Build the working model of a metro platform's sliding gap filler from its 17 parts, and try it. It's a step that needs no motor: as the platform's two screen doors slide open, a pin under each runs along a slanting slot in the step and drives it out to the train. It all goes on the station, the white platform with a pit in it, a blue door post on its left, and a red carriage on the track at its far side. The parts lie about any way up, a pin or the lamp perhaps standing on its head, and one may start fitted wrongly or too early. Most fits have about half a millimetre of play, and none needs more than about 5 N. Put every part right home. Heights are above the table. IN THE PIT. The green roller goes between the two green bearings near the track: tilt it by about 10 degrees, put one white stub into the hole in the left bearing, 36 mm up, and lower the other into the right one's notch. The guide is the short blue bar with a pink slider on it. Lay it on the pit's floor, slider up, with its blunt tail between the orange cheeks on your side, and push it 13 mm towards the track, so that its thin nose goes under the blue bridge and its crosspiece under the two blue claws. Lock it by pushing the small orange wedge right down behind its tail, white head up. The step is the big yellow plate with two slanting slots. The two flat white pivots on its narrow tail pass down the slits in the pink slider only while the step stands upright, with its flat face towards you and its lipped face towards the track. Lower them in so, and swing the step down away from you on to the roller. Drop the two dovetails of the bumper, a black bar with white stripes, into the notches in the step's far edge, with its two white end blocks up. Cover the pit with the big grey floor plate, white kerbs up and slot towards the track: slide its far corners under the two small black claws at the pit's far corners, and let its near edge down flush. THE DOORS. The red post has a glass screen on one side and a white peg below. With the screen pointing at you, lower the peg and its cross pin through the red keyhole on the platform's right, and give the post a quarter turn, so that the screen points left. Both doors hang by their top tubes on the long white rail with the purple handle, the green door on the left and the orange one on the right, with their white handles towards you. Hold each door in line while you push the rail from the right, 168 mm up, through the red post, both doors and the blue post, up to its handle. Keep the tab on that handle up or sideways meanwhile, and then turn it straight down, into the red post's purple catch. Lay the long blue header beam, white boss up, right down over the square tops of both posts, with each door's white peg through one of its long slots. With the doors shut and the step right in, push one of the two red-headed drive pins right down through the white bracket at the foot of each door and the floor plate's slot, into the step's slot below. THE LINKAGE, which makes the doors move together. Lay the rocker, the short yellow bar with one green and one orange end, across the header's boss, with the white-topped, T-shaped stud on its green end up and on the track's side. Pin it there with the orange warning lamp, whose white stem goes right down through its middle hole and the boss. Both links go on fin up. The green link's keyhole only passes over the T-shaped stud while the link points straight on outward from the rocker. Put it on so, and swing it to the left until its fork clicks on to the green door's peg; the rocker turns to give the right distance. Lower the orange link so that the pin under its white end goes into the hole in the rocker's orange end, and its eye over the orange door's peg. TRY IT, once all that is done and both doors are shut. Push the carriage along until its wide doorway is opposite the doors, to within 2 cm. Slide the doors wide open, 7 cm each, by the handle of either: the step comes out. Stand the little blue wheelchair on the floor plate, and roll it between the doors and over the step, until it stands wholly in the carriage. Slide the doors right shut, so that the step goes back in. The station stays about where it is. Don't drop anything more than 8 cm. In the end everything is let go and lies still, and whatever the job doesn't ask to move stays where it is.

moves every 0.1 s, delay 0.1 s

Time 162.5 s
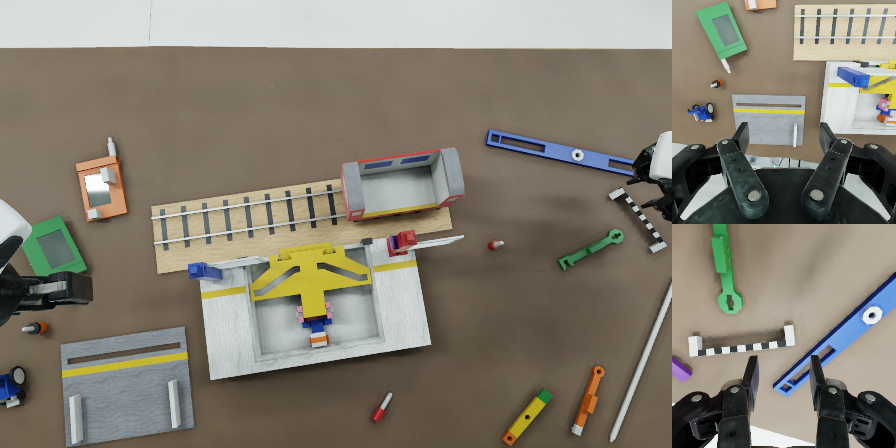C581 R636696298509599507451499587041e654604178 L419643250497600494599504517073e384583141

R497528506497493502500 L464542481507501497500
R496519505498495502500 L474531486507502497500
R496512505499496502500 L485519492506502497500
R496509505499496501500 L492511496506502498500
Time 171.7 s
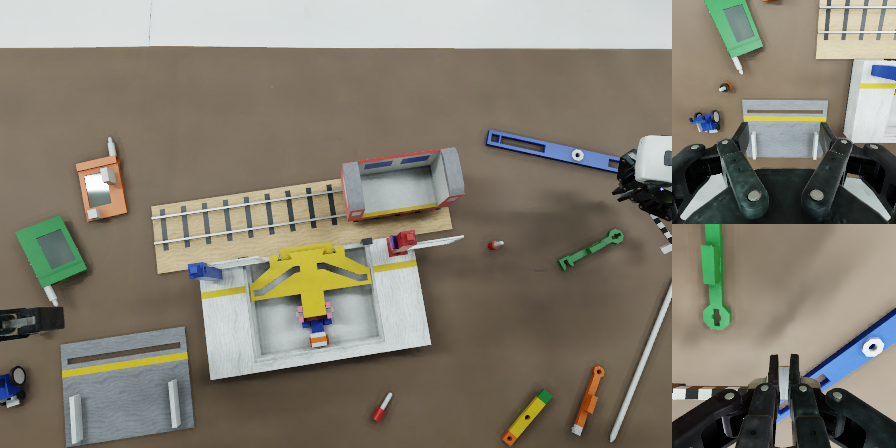C581 R630697298502600501444500583010e658611182 L406657243500600500599500516073e371589129

R448412487492497512491
R446416487491497514491
R440421486491497516491
R434425486490496518491
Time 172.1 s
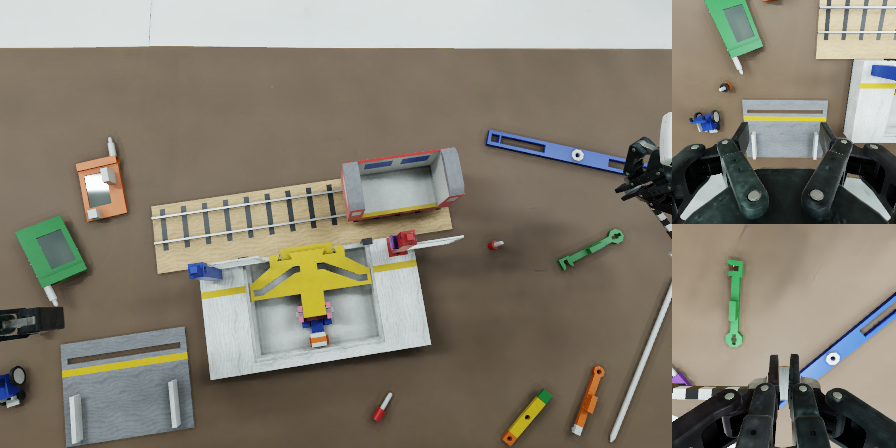C581 R616675293491599494444500583010e653606182 L406657243500600500599500516073e371589129

R428431484490496519491
R424436483489497520491
R419445481488498521491 L511499497502504498460
R415451479487498522491 L523499495504508496460
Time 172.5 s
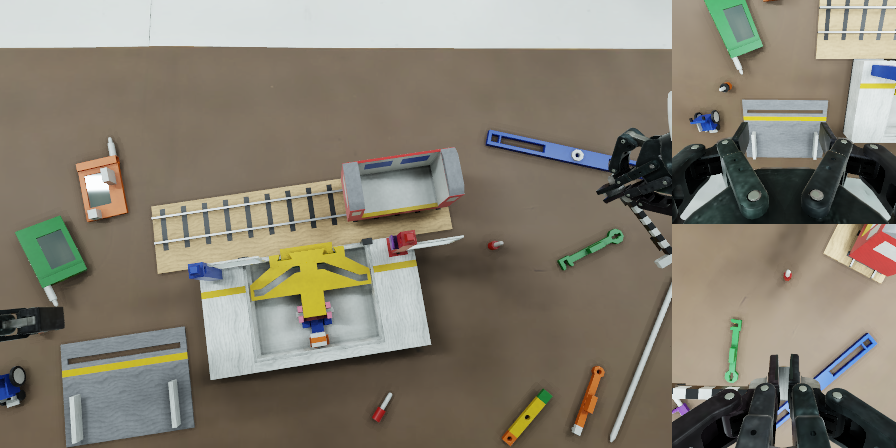C581 R599661289479597486442499582010e649606185 L407656243500600500599500516073e371589129

R413461477486498524491 L544498490507516492460
R411467476485498526491 L562498485511523489469
R410475476485498528491 L575499480514527487485
R409479476484497529491 L581499475516530485492
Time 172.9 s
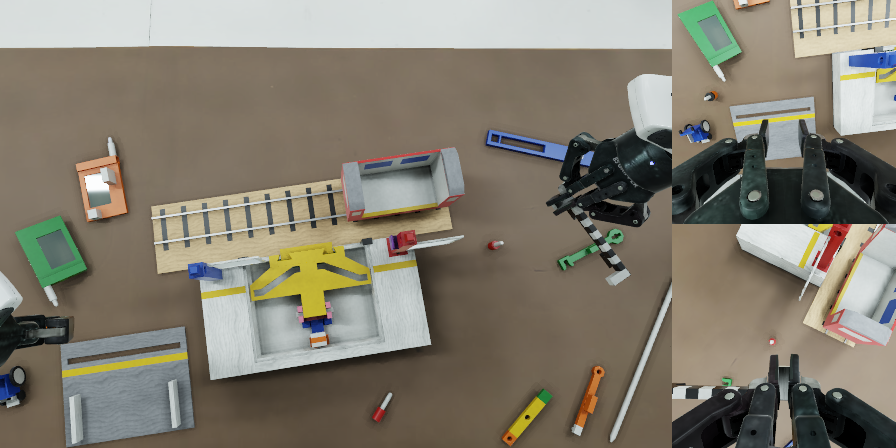C581 R575653282465590476442499582010e645607189 L417655243504600504600496501029e370590128

R408484477484498530491 L583499472518531485500
R407486475484498530491 L583498471518531485500
R407489474484498530491 L582498470519531486500
R408490473484498529491 L580498471520530488500e460527509
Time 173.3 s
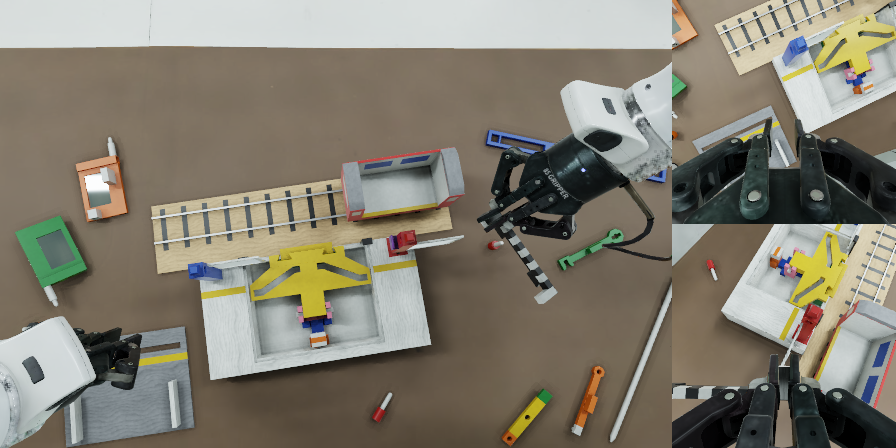C581 R548654275445576464442497582010e645614196 L444653237520596518593487466025e362594128

R409492472484498529491 L579498472522530489500e466523514
R411493472484498529491 L578497473523530491500
R412495472484498529491 L579497472524529492500
R413496473483498529491 L578496473525528493500
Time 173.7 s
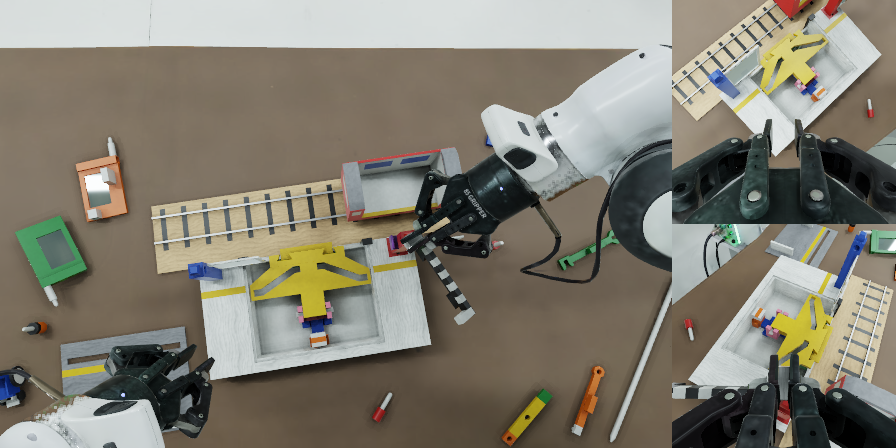C581 R522658268432559456442494582010e644623203 L468652232534589530578491439025e358596132

R415497475483498529491 L574496474524526494500
R417498476483498529491 L569498477523524495500
R426497480484498527491 L558509489518518497500
R435495483486498525491 L550520499513513498500
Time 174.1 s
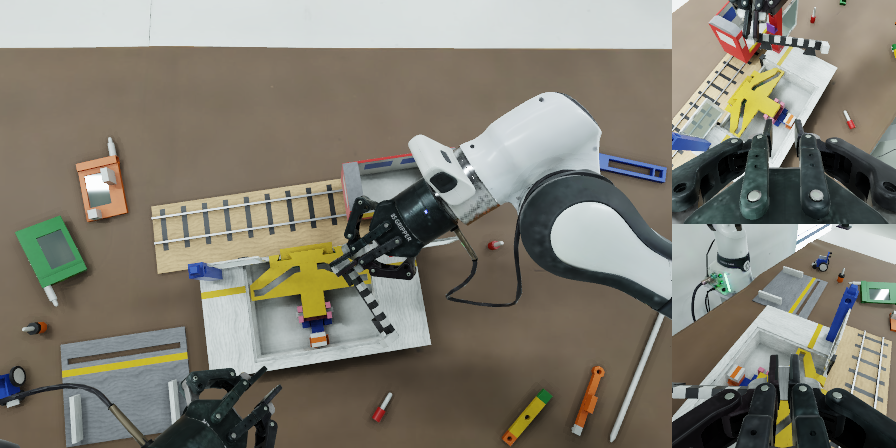C581 R501663261424542451443493582010e640634210 L486651227545581539563502423025e359595136

R451490489488498522491 L537525506508508499500
R464487494490499519491 L528525508505505499500
R480483500493499515491 L518517506503503499500
R490481504495499512491e494517505 L512508502502503498500
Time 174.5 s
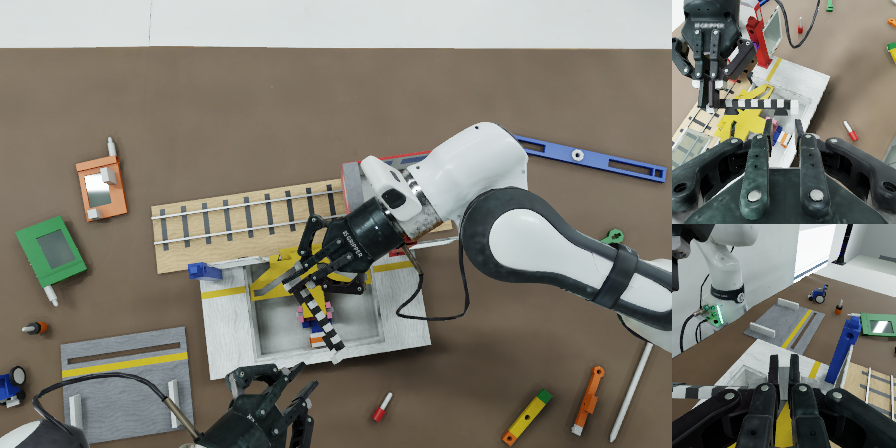C581 R487667255420527447444493582010e635645216 L496658228547578541558508419025e368590139

R495480505496499510491 L508499500502502498500
R496480506497499509491 L506495498502502497500
R497482506497500508491 L506494498502502497500
R497482506497500507491 L506495498502502497500
